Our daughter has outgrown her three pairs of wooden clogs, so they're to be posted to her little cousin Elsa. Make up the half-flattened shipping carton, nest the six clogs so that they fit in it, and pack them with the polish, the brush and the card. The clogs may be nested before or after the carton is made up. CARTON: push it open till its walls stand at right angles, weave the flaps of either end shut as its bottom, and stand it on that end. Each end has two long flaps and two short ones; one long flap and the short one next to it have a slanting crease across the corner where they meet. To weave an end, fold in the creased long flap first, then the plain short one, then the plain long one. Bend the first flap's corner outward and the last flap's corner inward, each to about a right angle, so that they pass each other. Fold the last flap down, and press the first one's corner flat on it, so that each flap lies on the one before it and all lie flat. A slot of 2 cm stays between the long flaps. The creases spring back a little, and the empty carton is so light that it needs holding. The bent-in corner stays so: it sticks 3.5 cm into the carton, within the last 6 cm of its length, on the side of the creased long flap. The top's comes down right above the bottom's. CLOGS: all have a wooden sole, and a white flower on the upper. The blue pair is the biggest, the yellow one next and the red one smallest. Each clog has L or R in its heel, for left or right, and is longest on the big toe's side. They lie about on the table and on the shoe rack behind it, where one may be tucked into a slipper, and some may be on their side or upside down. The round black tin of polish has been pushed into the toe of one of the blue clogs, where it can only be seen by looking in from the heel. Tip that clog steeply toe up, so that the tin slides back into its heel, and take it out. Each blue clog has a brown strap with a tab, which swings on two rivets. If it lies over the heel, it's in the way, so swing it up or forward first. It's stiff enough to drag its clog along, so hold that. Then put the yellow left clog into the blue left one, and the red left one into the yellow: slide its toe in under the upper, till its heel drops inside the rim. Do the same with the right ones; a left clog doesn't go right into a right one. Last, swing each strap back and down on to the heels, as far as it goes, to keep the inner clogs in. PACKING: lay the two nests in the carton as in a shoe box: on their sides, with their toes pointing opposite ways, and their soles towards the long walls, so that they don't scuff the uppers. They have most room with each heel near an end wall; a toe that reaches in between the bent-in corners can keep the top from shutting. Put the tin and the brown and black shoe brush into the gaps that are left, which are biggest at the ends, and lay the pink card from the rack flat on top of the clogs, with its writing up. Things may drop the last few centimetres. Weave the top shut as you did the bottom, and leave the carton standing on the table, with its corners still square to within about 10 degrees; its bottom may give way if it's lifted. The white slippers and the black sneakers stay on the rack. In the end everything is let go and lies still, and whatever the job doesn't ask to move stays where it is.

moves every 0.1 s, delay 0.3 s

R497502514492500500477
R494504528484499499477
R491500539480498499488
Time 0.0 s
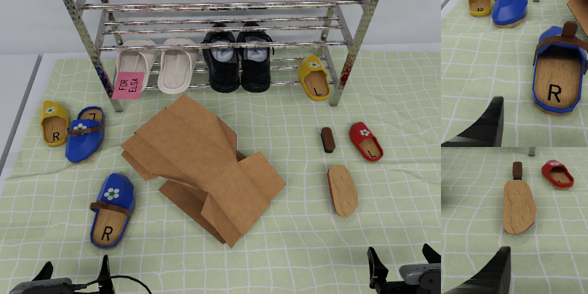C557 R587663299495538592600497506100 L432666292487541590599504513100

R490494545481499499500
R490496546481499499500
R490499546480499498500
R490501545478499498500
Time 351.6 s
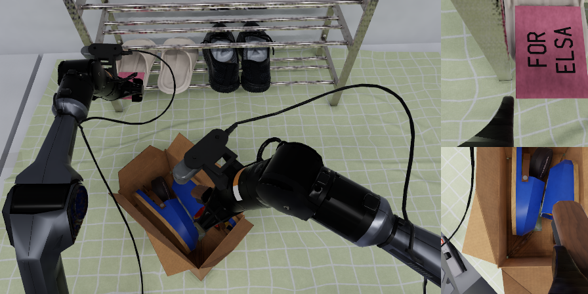C557 R497631310461588527565506575024 L439660395502584554600500496085

R498500496
R499500498
hold
hold
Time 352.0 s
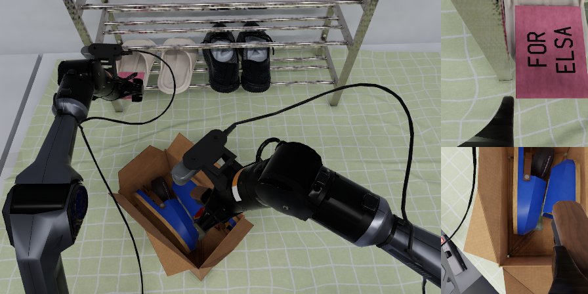C557 R497630309461588526565506576024 L439660395502584554600500496085

hold
R499515501498501496490
R499530502495502493490
R499537502494502491490
R500543502492503490490
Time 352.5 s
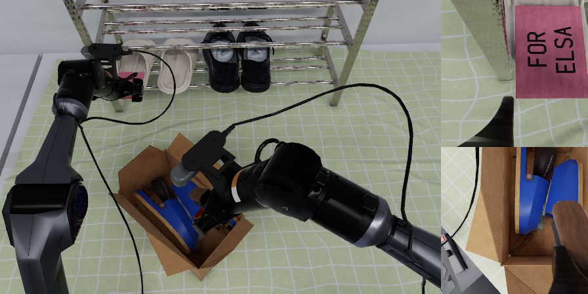C557 R497631308461589526564506577024 L439660395502584554600500496085

R502546502492503489490
R502540502493503490490
R503541501493503489490
R504541500493503489490
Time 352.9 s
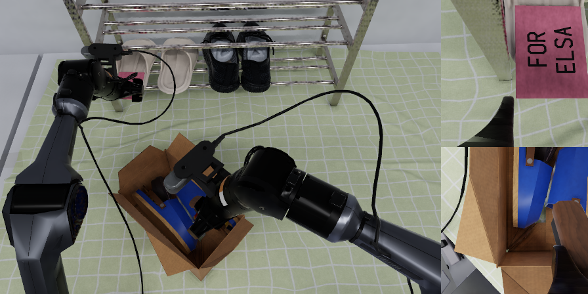C557 R495641309470593521565504576024 L439660395502584554600500496085

R505541499493502489490
R505537499493502490490
R505528499495502492490
R505524499496502494490
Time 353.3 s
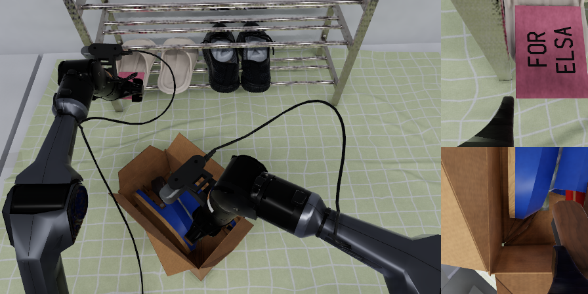C557 R495654309481597514566502575024 L439660395502584554600500496085

R504519500498502497490
R504518500498501498490
R503514501
R502513502
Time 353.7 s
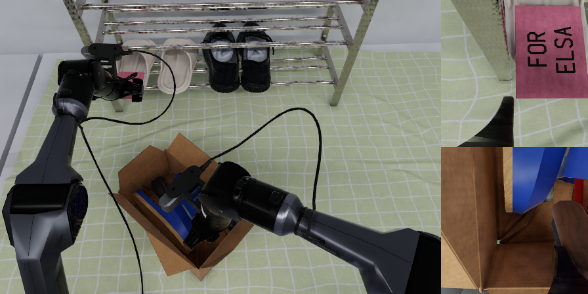C557 R496663308489599510566500575024 L439660395502584554600500496085

R502512502
R502512502
R502512502
R502512502
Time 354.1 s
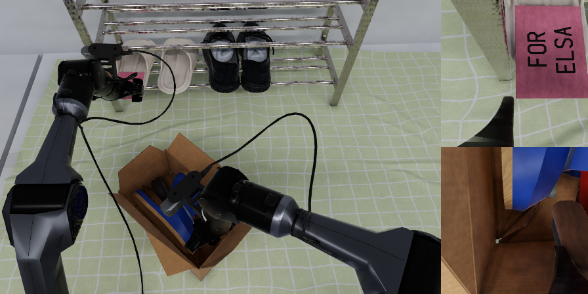C557 R497667308491599508566500575024 L439660395502584554600500496085

R502510502
R502507503
R502505503
R502504503
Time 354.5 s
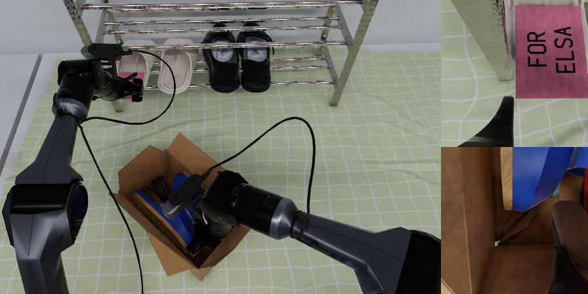C557 R497670307491599508566500575024 L439660395502584554600500496085

R502504503
R502504502
R502503502
R501502502
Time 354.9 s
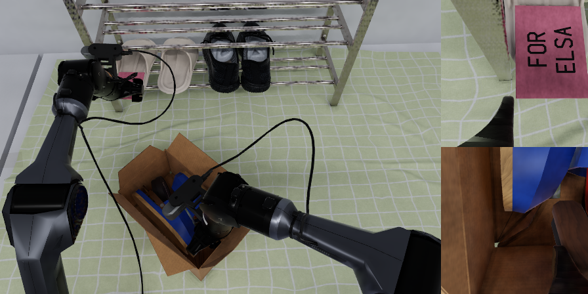C557 R497671307491599508566500575024 L439660395502584554600500496085

hold
hold
hold
hold
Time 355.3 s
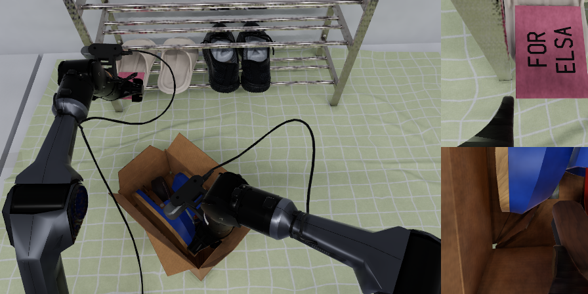C557 R498672308491599508566500575024 L439660395502584554600500496085

R500500500500500500514
R500500500500500500509
R500500500500500500507
hold
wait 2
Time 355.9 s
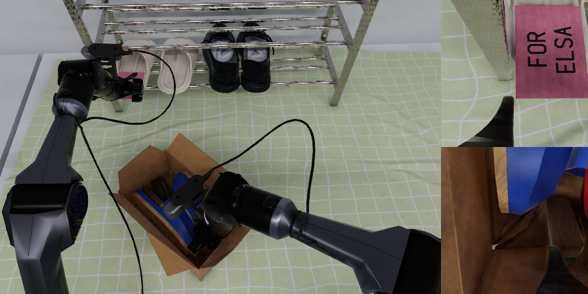C557 R497672308491599508567500574034 L439660395502584554600500496085

hold
hold
hold
hold
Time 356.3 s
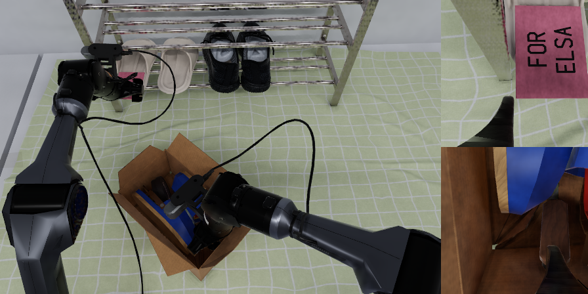C557 R497672308491599508567500574033 L439660395502584554600500496085

R500487500 L499512508505499501500
R499474501 L498524516510498501500
R498461501503500503500 L498525519509498501500
R499454501505500507500 L499518518507499501500
R500457500505500508500 L499510514504499500500
R499454501506500510500 L500504508
R499454500507500510500 L500498505
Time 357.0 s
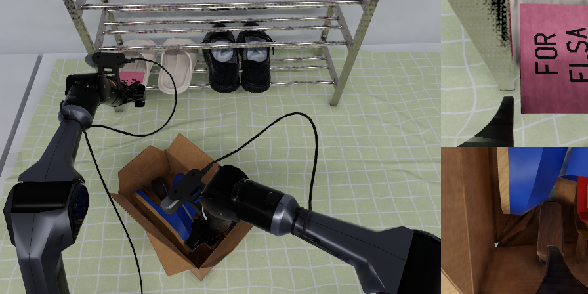C557 R497666309489599509567500574033 L438668399501580559600501497085

R499456500507500510500 L500495504
R499467500505500508500 L500494504
R498471500505499507500 L501495504
R498473501505499507500 L501495503
